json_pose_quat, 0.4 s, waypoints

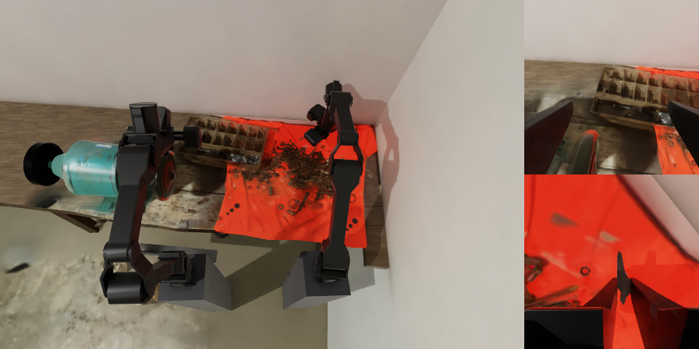R 516 -283 44, 19 -2 -98, 60 -79 13, 9. L 355 225 291, 78 -2 -62, -3 -100 -1, 86. Camera -135 -14 924, 48 -2 -88, -3 -100 1
{"right": {"position": [0.516, -0.283, 0.044], "rotation": [0.038, 0.943, 0.321, 0.086], "gripper": 0.009}, "left": {"position": [0.355, 0.225, 0.291], "rotation": [0.002, 0.901, -0.015, 0.433], "gripper": 0.086}}

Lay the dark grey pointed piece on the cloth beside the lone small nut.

{"right": {"position": [0.514, -0.284, 0.036], "rotation": [0.038, 0.942, 0.321, 0.086], "gripper": 0.000}, "left": {"rotation": [0.001, 0.901, -0.014, 0.434]}}
